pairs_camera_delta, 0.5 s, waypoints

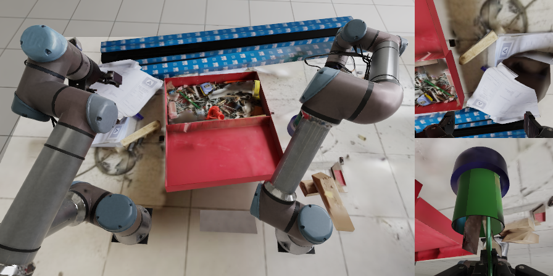R 480 -144 1042, -32 94 11, 92 34 -18, 7. L -342 -181 807, 0 4 100, -100 -5 0, 88. Camera 1023, 1 -50 -87

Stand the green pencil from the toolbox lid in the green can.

R: position x=+1 y=+10 z=+25 rotation rx=-0.1 ry=+0.0 rz=+0.1 grip=+14 | L: grip=+1
